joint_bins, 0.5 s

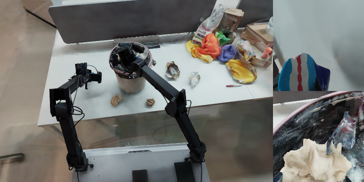R joints 39 131 136 -37 17 29, 529 67 239, 78 29 -55, 16 -95 -27, 60. L joints -1 122 85 -6 -3 97, 568 311 63, 71 4 -70, -70 11 -71, 9. Camera -158 13 957, 54 -2 -84, -7 -100 -1

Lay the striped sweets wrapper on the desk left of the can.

128 129 131 125 129 128 223 129 140 123 144 129 128 92
